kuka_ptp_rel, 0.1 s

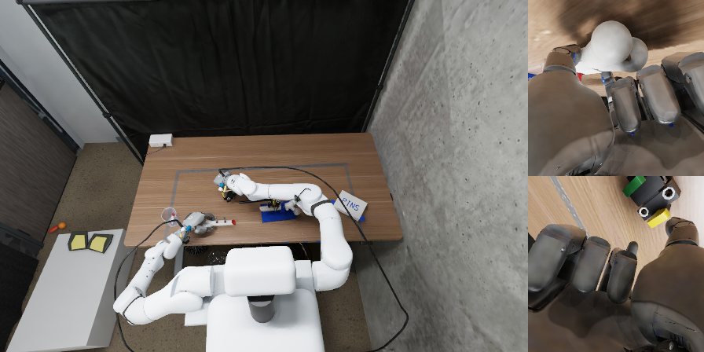R joints 20 -7 -101 -79 -19 -27 28, 565 196 99, 8 -14 -99, -90 -44 -1, 43, tips -66 -136 234, -62 -189 234, -30 -144 134, -9 -147 131, 10 -154 123. L joints 79 60 9 -90 26 -30 11, 407 259 19, 10 -52 -85, 99 3 10, 25, tips -60 151 223, -61 188 225, -30 153 127, -9 155 123, 10 161 115. Camera -190 -2 1392, 54 -2 -84, -5 -100 -1

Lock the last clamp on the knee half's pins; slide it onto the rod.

R: PTP_REL {A1 -0.01, A2 0.10, A3 0.02, A4 0.07, A5 0.01, A6 -0.06, A7 0.01}
R: GRIP(45.6)
L: GRIP(0.0)
